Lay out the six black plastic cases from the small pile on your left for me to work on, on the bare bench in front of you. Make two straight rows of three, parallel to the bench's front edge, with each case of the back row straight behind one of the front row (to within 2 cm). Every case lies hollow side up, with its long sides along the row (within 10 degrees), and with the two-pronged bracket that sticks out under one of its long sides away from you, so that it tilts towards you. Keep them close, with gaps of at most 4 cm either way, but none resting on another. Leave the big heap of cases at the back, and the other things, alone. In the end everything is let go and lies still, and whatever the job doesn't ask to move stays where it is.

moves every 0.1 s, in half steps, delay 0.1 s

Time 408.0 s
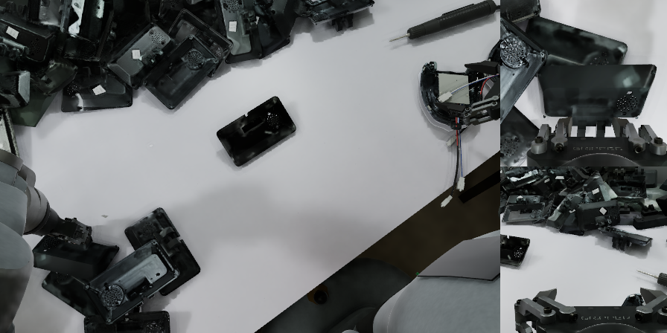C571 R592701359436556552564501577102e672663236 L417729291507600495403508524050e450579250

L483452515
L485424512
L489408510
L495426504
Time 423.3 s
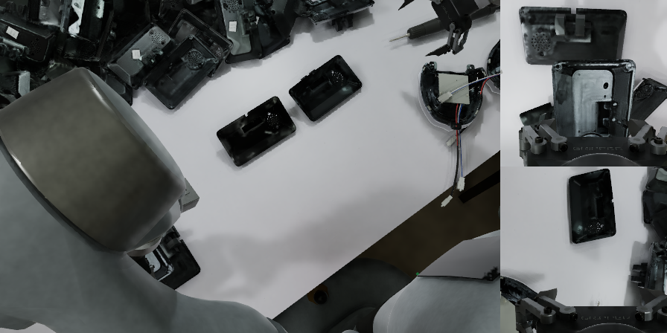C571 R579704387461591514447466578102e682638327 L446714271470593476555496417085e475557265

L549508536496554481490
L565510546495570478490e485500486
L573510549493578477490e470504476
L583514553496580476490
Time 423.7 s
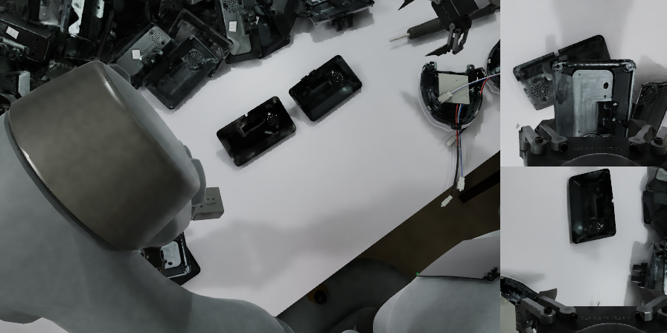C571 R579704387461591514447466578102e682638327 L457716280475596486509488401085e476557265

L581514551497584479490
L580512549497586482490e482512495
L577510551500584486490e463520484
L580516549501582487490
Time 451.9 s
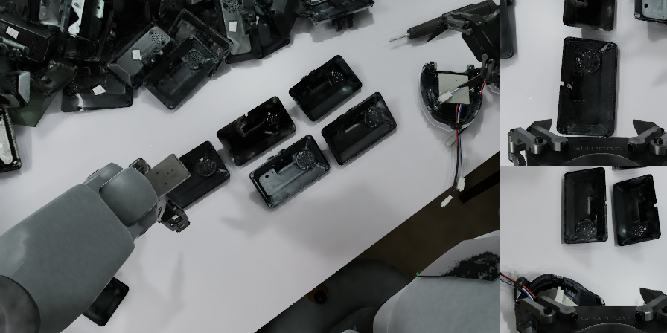C571 R591704369466594506445474579102e691632315 L461721310506594534561523425097e447574234

L405488404493476489477
L397486404494474491493e488512388
L399488405492476490500e492518393
L399490405492476490500
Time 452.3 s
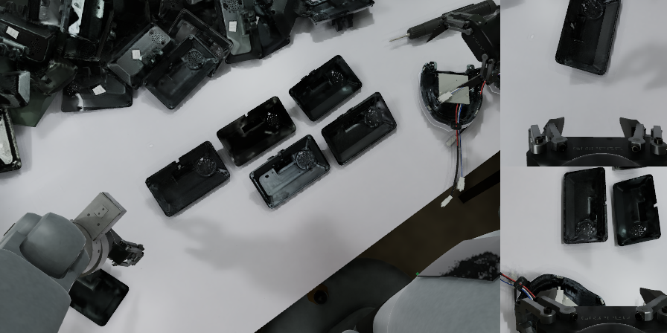C571 R591704369466594506445474579102e691632315 L443719290509595529574513434071e445574215

L403492417493478493500
L415500425493480496500
L438508449495484497500e495522466
L458516466498488496500e492528476
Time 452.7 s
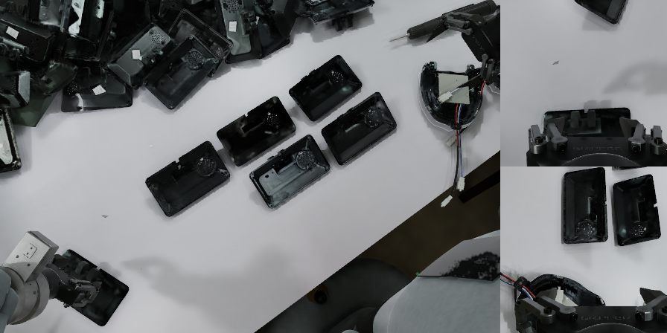C571 R591704369466594506445474579102e691632315 L426719273511596525584505445071e445576203

L479514489
L492510497
L501504503
hold
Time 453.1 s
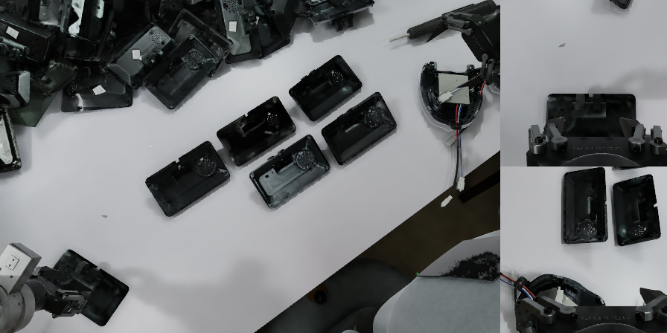C571 R591704369466594506445474579102e691632315 L422721270511596525586504449071e444579201

hold
hold
L500510504502500497500
L501520506507500493500
L501530506509500489500
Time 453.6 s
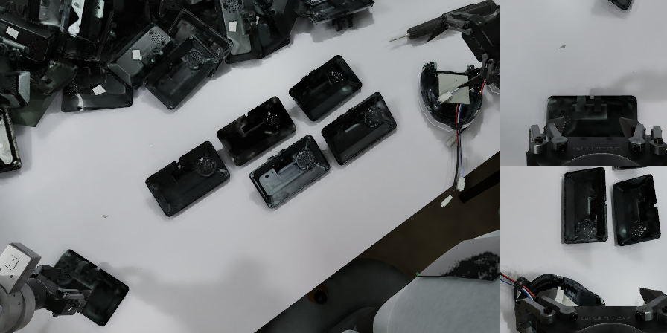C571 R591704369466594506445474579102e691632315 L422722271512596527585503448071e443581201

L501536506509500489500
L501534510505500496500
L502530508
L505524510
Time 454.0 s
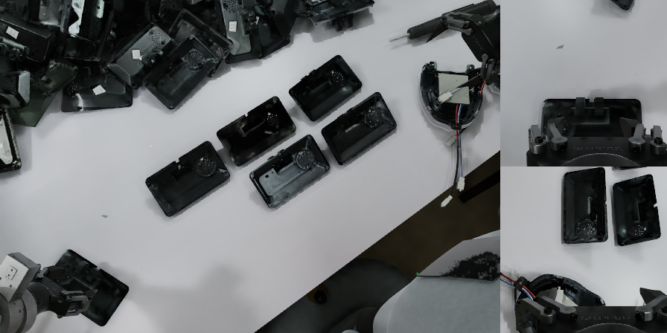C571 R591704369466594506445474579102e691632315 L423729272517593531586501448071e441587202

L503520507
L501514506
L501508506
L500502504
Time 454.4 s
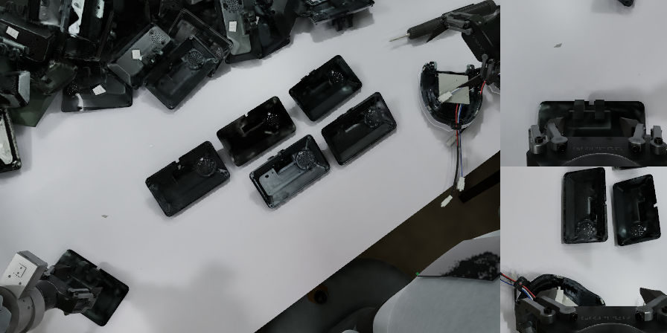C571 R591704369466594506445474579102e691632315 L424733274517593531586501448071e440589204

hold
hold
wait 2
L502500501500500500460
L502500501500500500460
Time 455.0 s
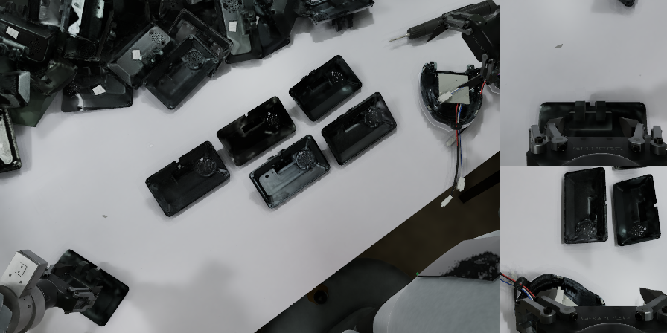C571 R591704369466594506445474579102e691632315 L424733274517593531586502448061e440589205

L500500500498500499460
L501500498498500499466
L501500498500500500466
L501500498500500500466
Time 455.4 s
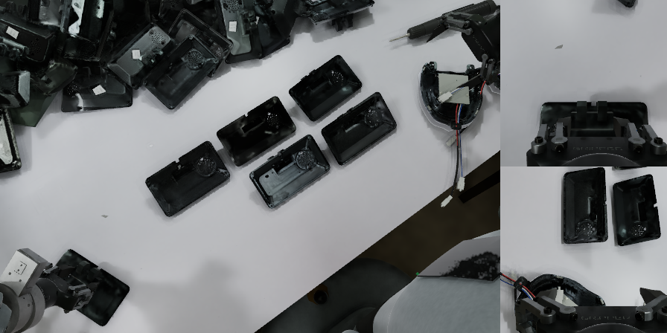C571 R591704369466594506445474579102e691632315 L424733274517593531586501448052e440589205

L500492500
L500482500
L500458500
L500440500
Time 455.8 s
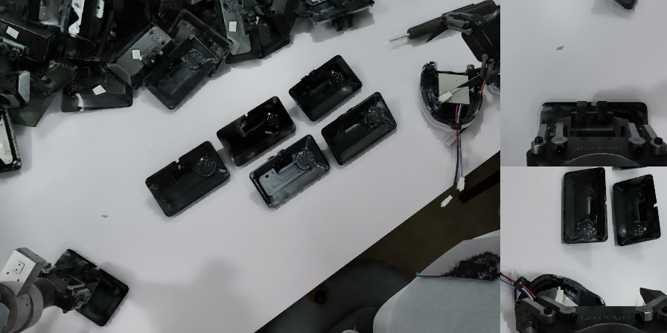C571 R591704369466594506445474579102e691632315 L424731274517594531586501448052e441588204

L501430503
L502430504e518476457
L503450502e513486465
L503468502
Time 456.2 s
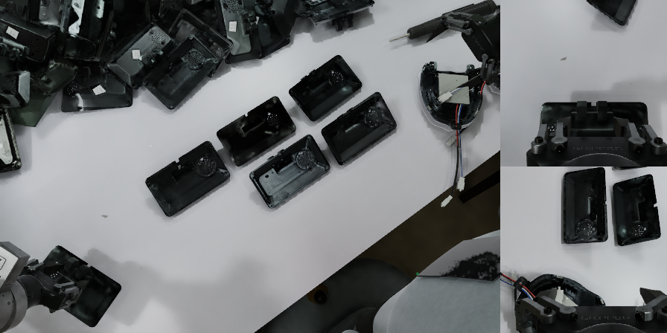C571 R591704369466594506445474579102e691632315 L423718274517594531586501448052e443582197

L503486499
L500496500
hold
hold
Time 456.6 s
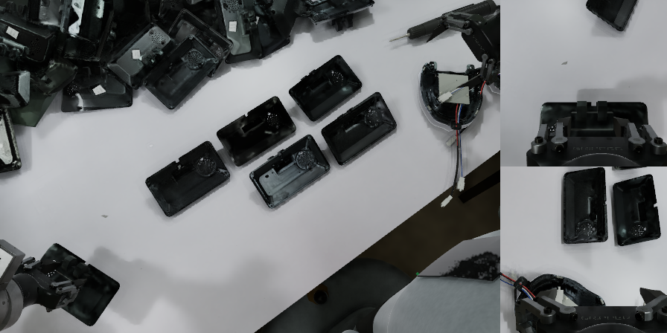C571 R591704369466594506445474579102e691633315 L424715274517593531586501448052e444581195

R496498500498504503500 L509496508504508500490
R493496500496506507500 L518494513506516502490
R481492500491514514500 L538490534517536504490
R473488502487520520500 L553484550526552507490
R461484501482528529500e500526481 L571480564533564511490
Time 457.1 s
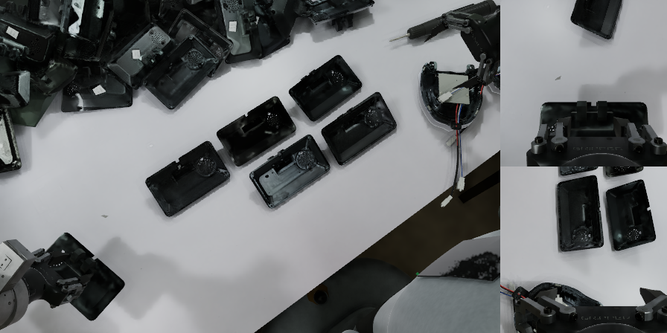C571 R588703369458591504454475585102e691636312 L430713280522591536570511430052e444582195

R454482502477534533500e498534477 L582478569538572515490
R453482499471534534500 L589476576544574516490e493532481
R448480500466534538500 L589478573546570517490e491542480
R447480502462532537500 L589476573547568520490
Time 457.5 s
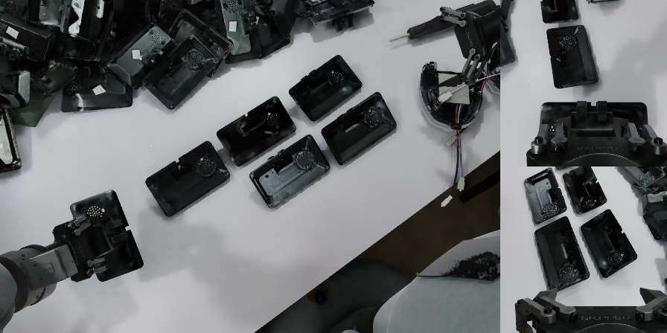C571 R578699368437578499481485597102e689645308 L445709294533582548524542412052e443586194

R447482502460532536500 L588474575549566524490
R447480502459528535500 L588476575551564525490e489540502
R446480499457526534500e478544491 L590476571552562526490
R447480502455524533500e479534499 L587474572554558530490
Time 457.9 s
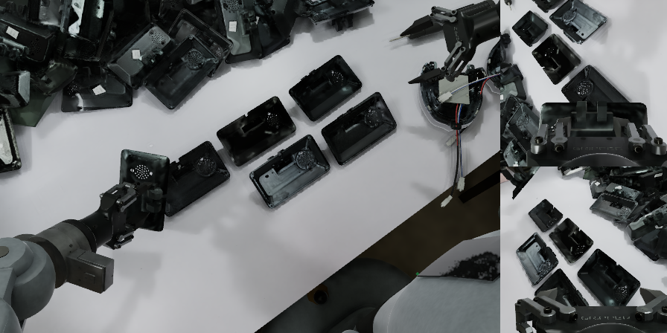C571 R567694368418558494502513599102e684658304 L461704309542570558473570434052e441593195

R449484498454520532500 L587474572554556530490
R448484500451516533500 L588476570557554534490
R445480501448514533500e468540506 L585476571557552536490
R445480501449512532500e471528512 L589478568559548538490
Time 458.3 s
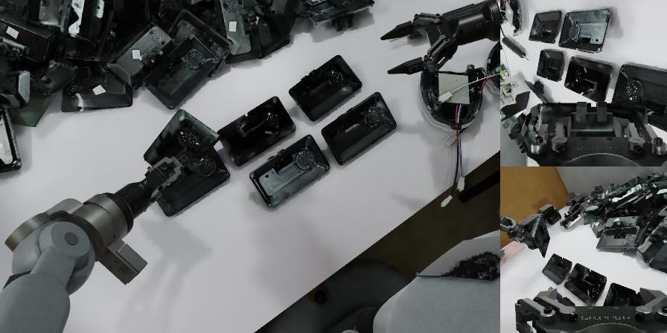C571 R558690368408537489507543590102e679666303 L475700322549558565440577477052e439596202

R449486498448508529500 L588476570561546539490
R447484497446504530500 L588478567562542540490
R444480498446502530500e467520526 L584478570563538542490
R446484499452498527500e477502540 L581480570563534542490
